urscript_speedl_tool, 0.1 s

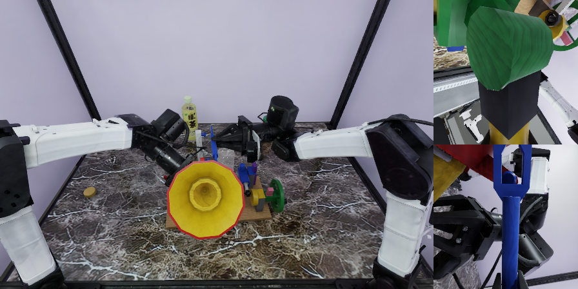R -6 376 450, -95 -4 -32, -3 -97 22, 13. L -40 474 371, 73 58 -36, 66 -49 57, 29. Camera 653, -1 65 76, 100 1 0

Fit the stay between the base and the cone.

speedl(in_tool([0.000, 0.000, 0.000, 0.00, 0.00, 0.00]), a=5) # right
rq_move(254) # right
speedl(in_tool([0.000, 0.000, 0.000, 0.00, 0.00, 0.00]), a=5) # left
rq_move(213) # left
